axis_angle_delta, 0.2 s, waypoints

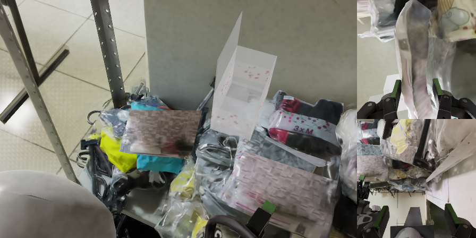R 243 -333 649, 48 0 -88, 0 -100 0, 90. L 339 -71 333, 95 -20 -23, -23 6 -97, 55. Camera -47 -52 1099, 56 24 -79, 39 -92 0

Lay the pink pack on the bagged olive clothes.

right gripper: 9.1
left position: 0.8 -0.2 -5.2; rotation: -0.61 -0.79 0.04 1.8; gripper: 1.6
